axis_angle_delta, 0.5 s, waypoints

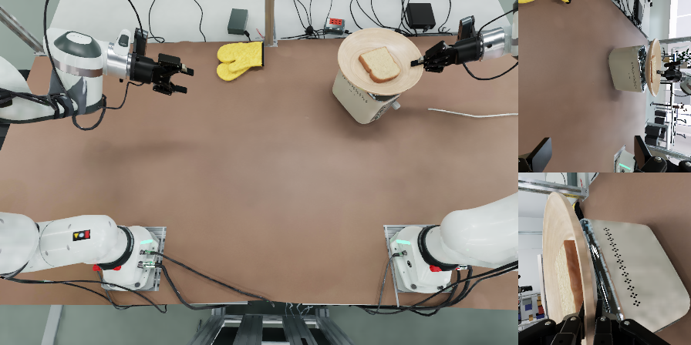R 622 -519 229, 10 86 -51, -7 -50 -86, 12. L 501 267 303, 6 -86 -51, 4 -50 86, 88. Camera -23 27 935, 32 3 -95, 0 -100 -3

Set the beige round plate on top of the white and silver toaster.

right position: -0.4 -0.3 -1.9; rotation: -0.13 -0.07 0.99 1.4; gripper: 0.0
left position: 0.0 0.0 0.0; rotation: -0.21 0.08 0.97 0.8; gripper: 8.8
